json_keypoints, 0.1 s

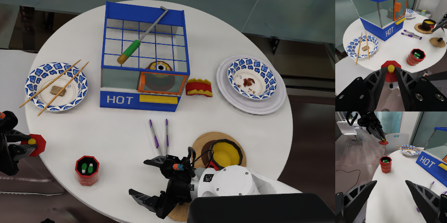R 273 27 107, 47 70 -54, 85 -52 6, 69. L 366 277 124, 41 -56 -72, -81 -59 0, 16. Camera 5 141 856, 50 -23 -83, -13 -97 19
{"right": {"points": [216.3, -56.6, 172.0, 234.7, 50.6, 104.5, 310.4, 3.9, 109.8]}, "left": {"points": [316.9, 344.2, 210.7, 351.5, 266.8, 124.0, 380.4, 287.8, 124.1]}}

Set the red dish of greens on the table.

{"right": {"points": [234.0, -38.1, 169.2, 242.2, 70.7, 102.0, 322.3, 30.4, 106.4]}, "left": {"points": [317.9, 343.8, 211.8, 359.0, 270.8, 125.3, 375.2, 282.5, 125.4]}}
